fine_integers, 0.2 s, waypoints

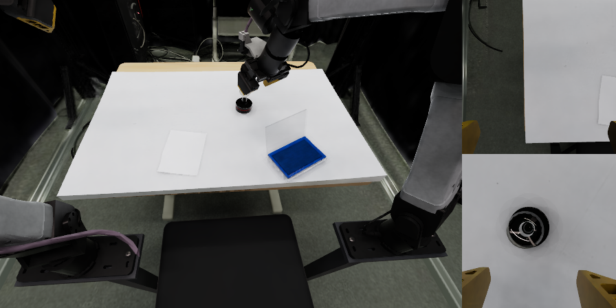R 400 -70 103, 32 19 -93, 50 -87 0, 65. L 278 357 311, 48 0 -88, -1 -100 -1, 94. Camera -99 47 462, 59 -7 -80, -7 -100 3
40033,-6956,10287,-28899,-7761,-5530,6477,27770,35651,31086,-30362,200,-7752,9400

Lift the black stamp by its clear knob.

40649,-5948,11021,-28588,-7936,-5953,6309,27771,35651,31088,-30362,200,-7754,9400
